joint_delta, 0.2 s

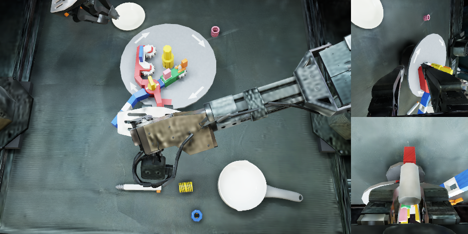R joints 15 33 -22 -27 88 -69, -28 21 124, 47 -1 -88, 3 100 1, 12. L joints 44 -14 38 -40 37 -14, 193 143 169, 8 -66 -74, -13 -75 65, 30. Camera -263 -23 776, 33 1 -95, 2 -100 0

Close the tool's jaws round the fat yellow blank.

R503466554508486520488 L556526491565528300500
